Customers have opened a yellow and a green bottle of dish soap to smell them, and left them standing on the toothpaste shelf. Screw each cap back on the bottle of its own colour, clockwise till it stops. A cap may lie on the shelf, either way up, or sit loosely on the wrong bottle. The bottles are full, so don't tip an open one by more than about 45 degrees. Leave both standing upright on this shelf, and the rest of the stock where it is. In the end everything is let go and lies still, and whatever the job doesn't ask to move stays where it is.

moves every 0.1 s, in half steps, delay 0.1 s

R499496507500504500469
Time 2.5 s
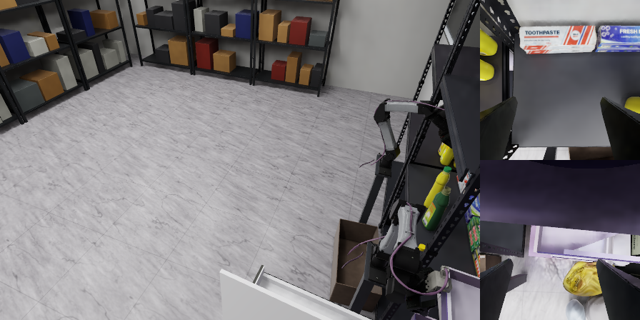C538 R661767378578555470463503407087 L797745595576555466459501409087

R499494513501508502469
R499488529499520503483
R495482545500530504500
R495478562501542504500
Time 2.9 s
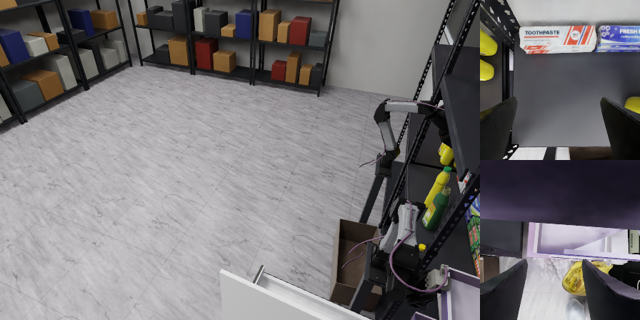C538 R661767380576555466459501409057 L797745595576555466459501409087

R498476565501550502500
R504482568500554496500
R505488567501556491500
R511492569503556492500
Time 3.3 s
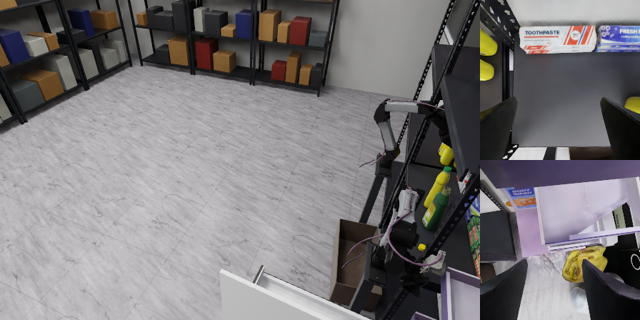C538 R660764390563556446439494421057 L797745595576555466459501409087

R514490572504554494500
R519484579504550499500
R515482580505546502500
R511484571506540504500
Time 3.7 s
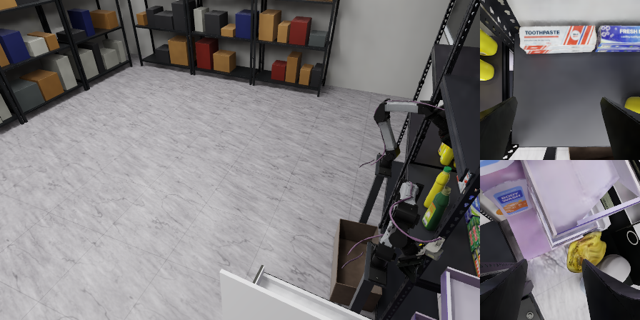C538 R663762402547555431422490439057 L797745595576555466459501409087

R510488574505536507500
R507488577504536509500
R510482584498534512500
R504478559496526510500
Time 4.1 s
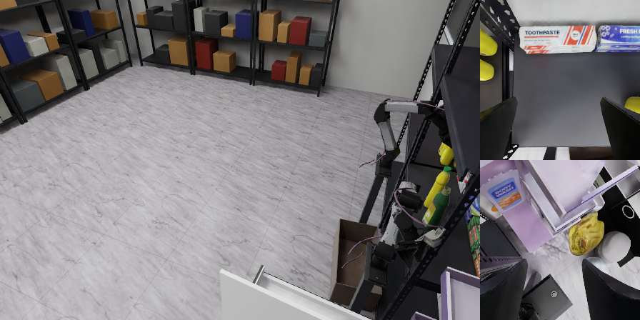C538 R666761415531559425412488454057 L797745595576555466459501409087

R504480559493522509500
R506488569492518507500
R506490569493518505500
R503492561496510500500
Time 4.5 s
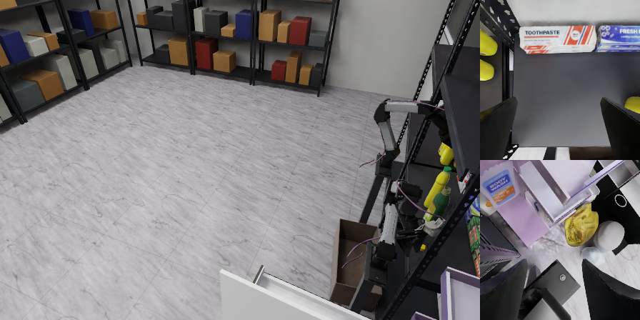C538 R668761425524559422410483460057 L797745595576555466459501409087

R506498553499496496500
R514502550502480495500
R514500544503472492500
R511500539505466491500
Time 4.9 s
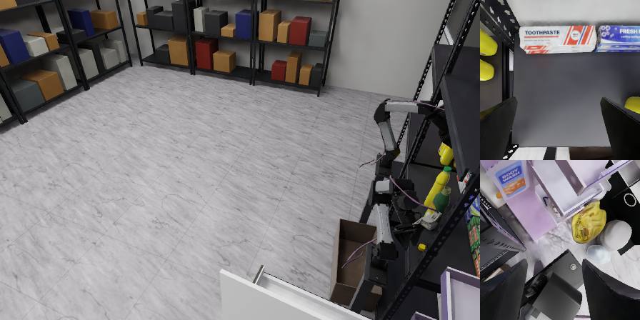C538 R671762434532560427414486451057 L797745595576555466459501409087

R509502539505466491500
R503504535508468493500
R501506534508468493500
R498508533510466494500
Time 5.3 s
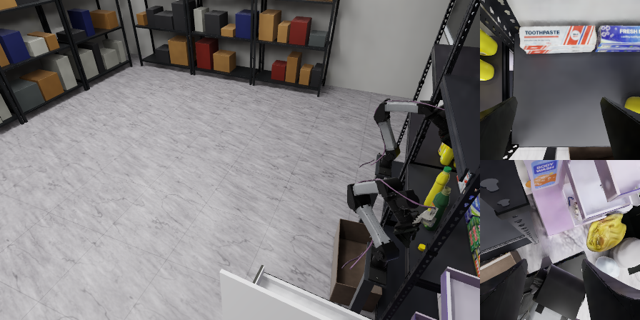C538 R674763440552562442431491428057 L797745595576555466459501409087

R495510530510466494500
R493512526511466496500
R490512523509468496500
R490510519509468496500
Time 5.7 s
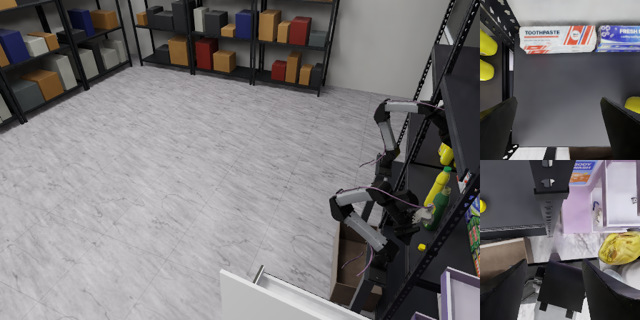C538 R675765445567564464454498411057 L797745595576555466459501409087

R490510519509468496500
R491508515510468498500
R493508514510468498500
R494508511509466496500
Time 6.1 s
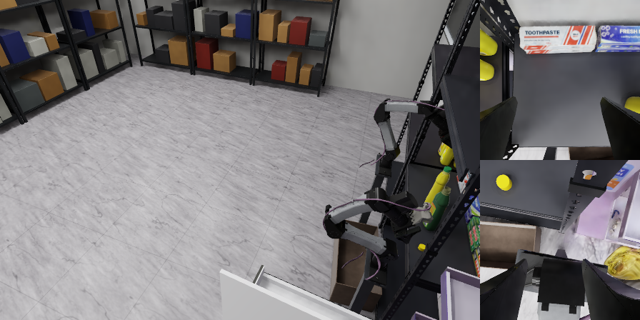C538 R675767450574566487481503402057 L797745595576555466459501409087

R494508511509468496500
R495504509509468496500
R497504508510468498500
R503504512510468498500
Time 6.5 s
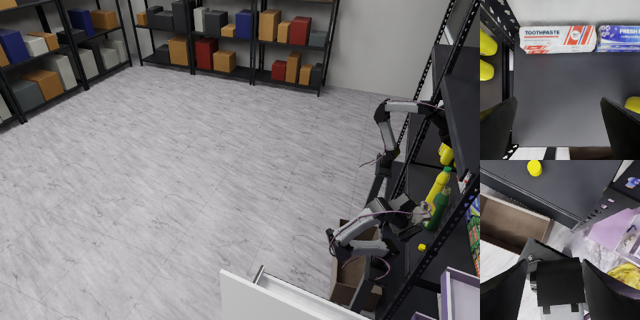C538 R675768454574567512509507401057 L797745595576555466459501409087

R508504514508470499500
R521508530505472502500
R537510548500474506500
R545520557492480512500
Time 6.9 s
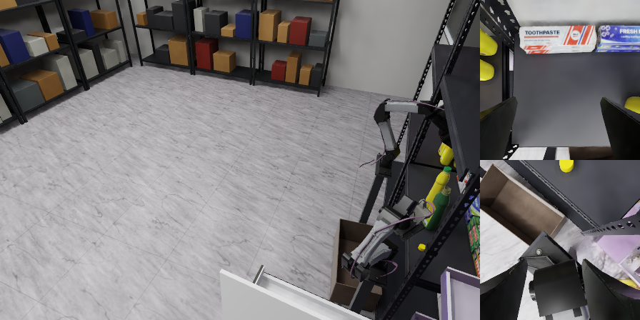C538 R676769459567567532533511406057 L797745595576555466459501409087

R547528563486484514500
R542528556486488514500
R543520558485494510500
R544512560482496509500
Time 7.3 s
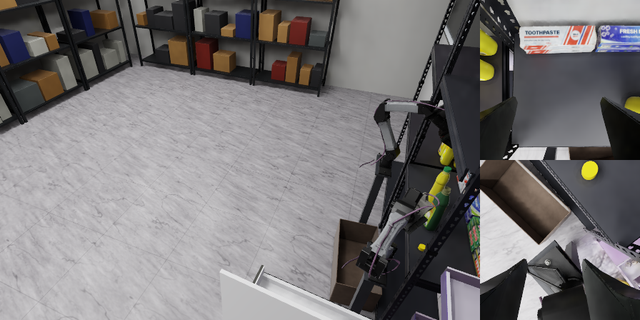C538 R685774471556575534543508410057 L797745595576555466459501409087

R534508547485498506500
R533488545487508494500
R532464554491512482500
R540448562495516476500
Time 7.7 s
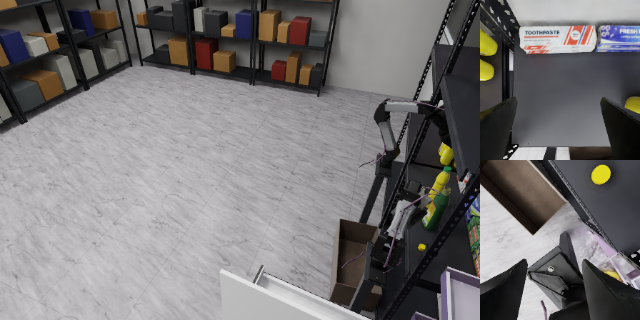C538 R688777481550582527548499412057 L797745595576555466459501409087

R546440566501520470500
R544436566504516466500
R542434572505514464500
R536442552507512469500
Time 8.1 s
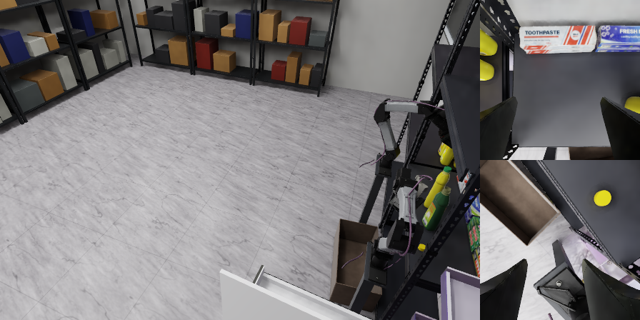C538 R692772491558578521546490412057 L797745595576555466459501409087

R541446553506510472500
R545440559506504472500
R549438573504500473500
R535452549500498478500
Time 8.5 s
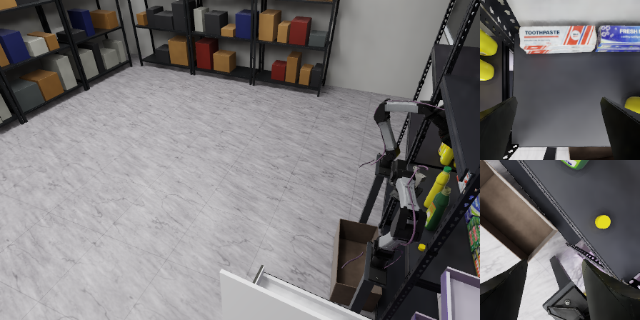C538 R697768502567572520542485411057 L797745595576555466459501409087

R543452543499496481500
R555450547500492483500
R568446557498490484500
R553458530495494487500
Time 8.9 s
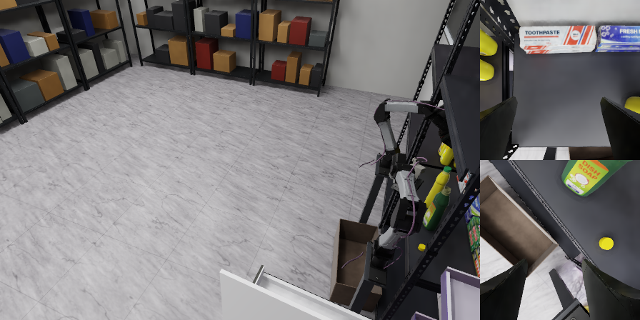C538 R704764512571567521544482412057 L797745595576555466459501409087

R554460528496490491500
R564456530500488494500
R578450540501486493500
R558462531500486494500
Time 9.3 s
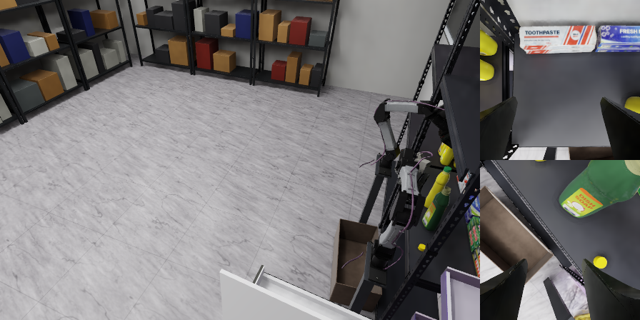C538 R714761517572566522545479413057 L797745595576555466459501409087

R557462529500484496500
R564456530502484495500
R579448535508484493500
R559458528506486493500
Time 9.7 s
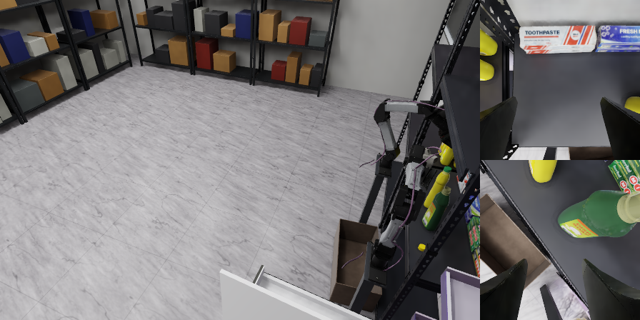C538 R724758522572565525549479416057 L797745595576555466459501409087

R558458526506484493500
R567452531508484493500
R581446534511484491500
R561456527510486492500
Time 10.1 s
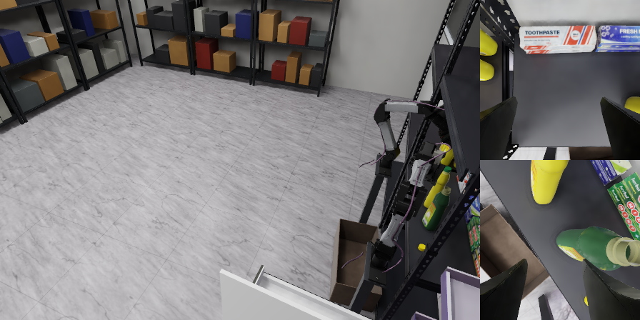C538 R735754526571563531553480418057 L797745595576555466459501409087

R557456529510484494500
R562452535512482493500
R577446540516482491500
R558456531513486490500
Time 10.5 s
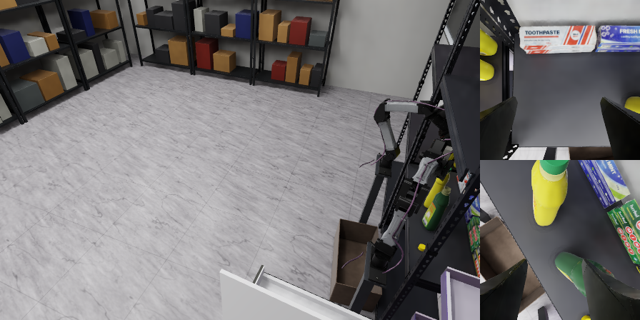C538 R745751531570560538557484420057 L797745595576555466459501409087

R554458537514484492500
R559454545519484493500
R570450550520484492500
R554462537517486493500
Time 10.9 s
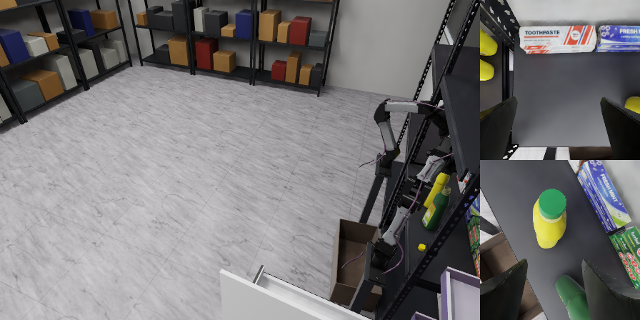C538 R755747537569556545561488422057 L797745595576555466459501409087

R542468535517486493500
R536470535517486493500
R537470533517488493500
R533476528513490495500
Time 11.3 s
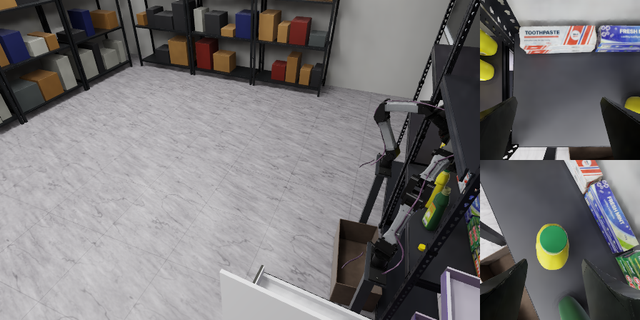C538 R762746543567552553565493424057 L797745595576555466459501409087

R525476520511492496500
R519478516511492496500
R518478512511494496500
R517482510509496494500
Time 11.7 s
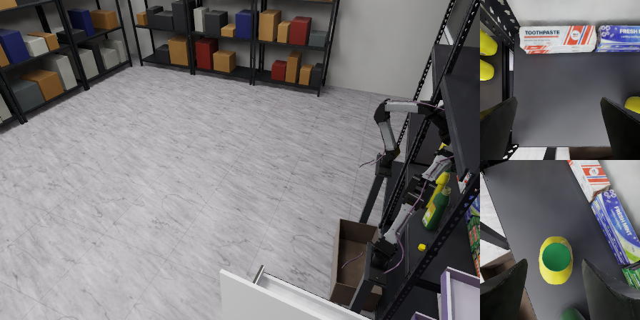C538 R765747546565550558568497427057 L797745595576555466459501409087

R517488510509496496500
R516488507507496497500
R512494502506498498500
R511500500
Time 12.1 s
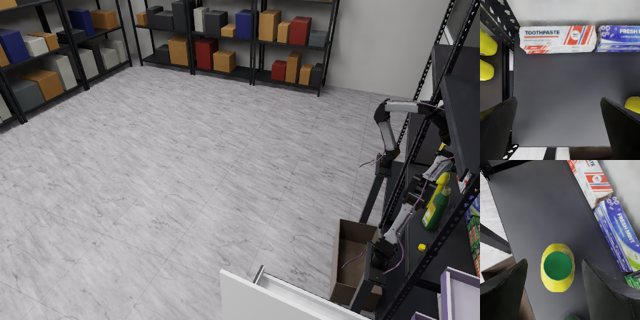C538 R766747548564548560569498428057 L797745595576555466459501409087

R508500499
R505502496
R505496496
R505494496
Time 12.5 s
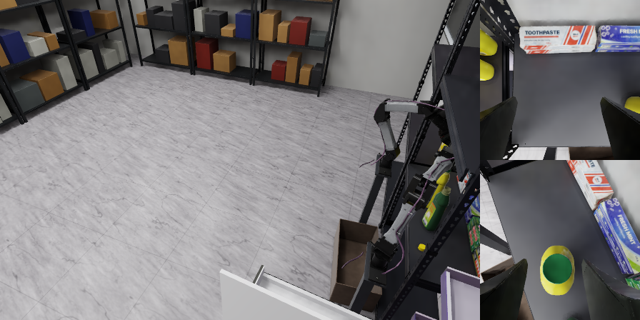C538 R767748548565547560569498428057 L797745595576555466459501409087

R505494496
R505492496
R505492496
R505492496
R503492497
R503492497
R505492496
R505492496
R503492497
R503492497
R505492496
R503492497
R503492497
R505492496
R505492496
R505492496
R503492497
R503492497
R503492497
R503492497
R503492497
R501494497
R500494500
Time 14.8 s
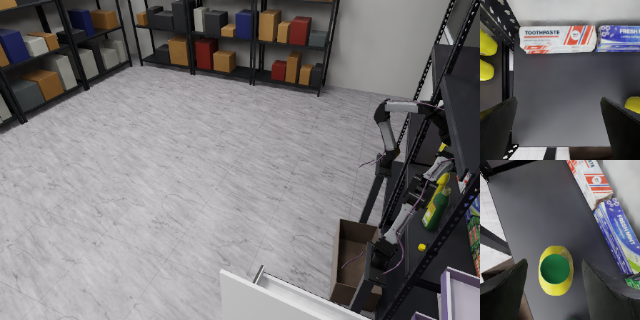C538 R768748547565547560569498428057 L797745595576555466459501409087

R500496500
R497496499
R497496499
R497498499
R497500499
R497508497
R494514496
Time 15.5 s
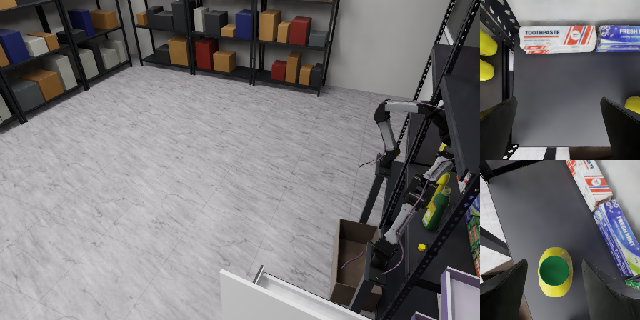C538 R768748548565546560569498428057 L797745595576555466459501409087

R493508494
R491496493
R491488495
R491486493
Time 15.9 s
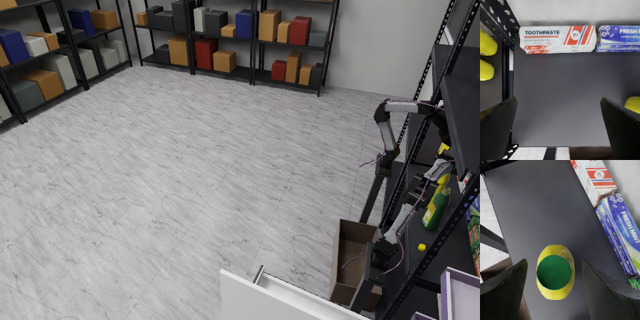C538 R768754548564548560569498428057 L797745595576555466459501409087

R491482493
R490478491504500494500
R490472491504500494500
R490470491
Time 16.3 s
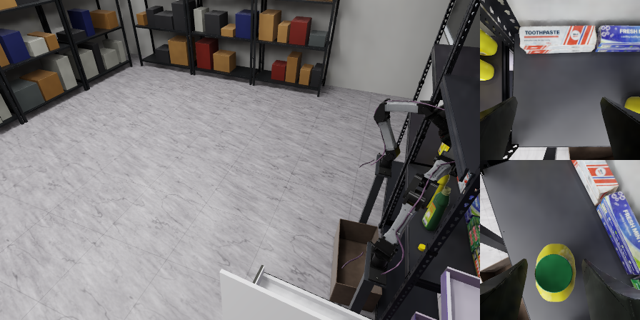C538 R768756548564549560569498428057 L797745595576555466459501409087

R491468493
R491468493
R491470493
R491468493
R493474492
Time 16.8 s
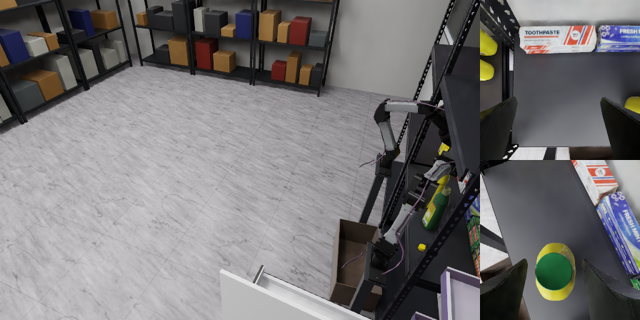C538 R768755548564548560569498428057 L797745595576555466459501409087

R493480494
R494486496
R494486496
R494486496
R494486496
R494486496
R496488495
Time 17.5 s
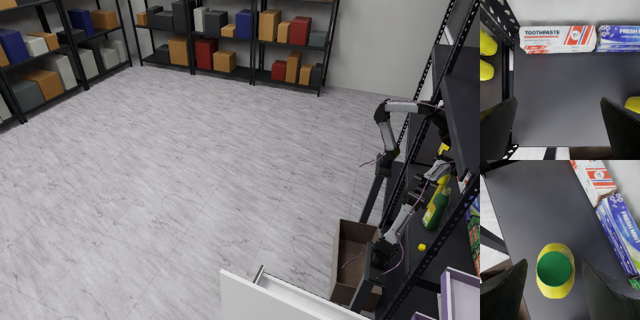C538 R767753547565547560569498428057 L797745595576555466459501409087

R497492497
hold
hold
hold
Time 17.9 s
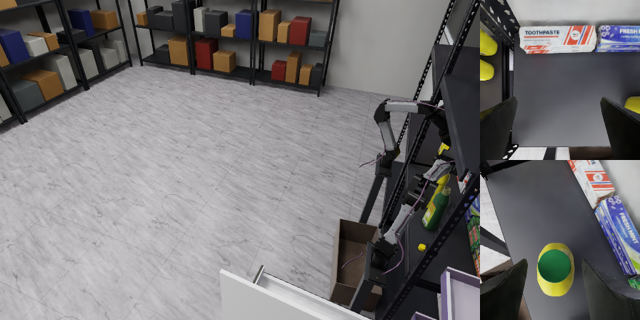C538 R767752547565546561569498428057 L797745595576555466459501409087

R500502500500500500460 L500506494497504499500
R500502500500500500460 L500512485496508500500
R500500500500500500461 L498528468491518499500
R500498500500500500470 L494542457487526501500
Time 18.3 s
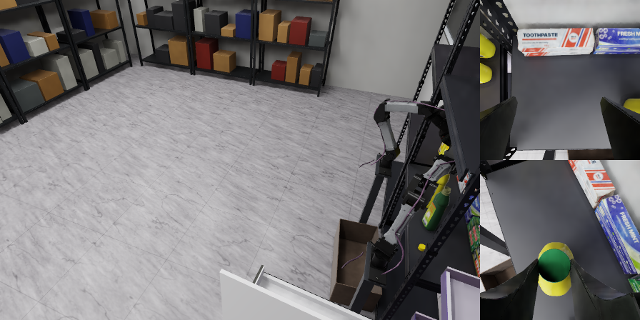C538 R767752547565546561569498428031 L797746593576553464457500410087

R500498500500500500470 L484558450485536500500
R501498502500500500470 L478566444485542500500
L477552460490534502500
R501494502 L474554461489538500500
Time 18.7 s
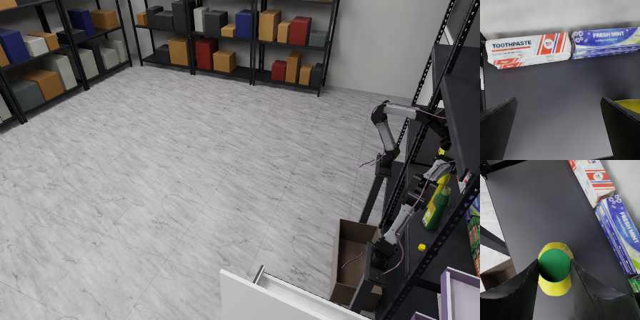C538 R767752547565546561569498428031 L796755585569548446442491419087

R501490502 L472556457486542497500
R501484502 L463568457483548496500
R501476502 L458572454483554496500
R503468503 L454568456483556496500
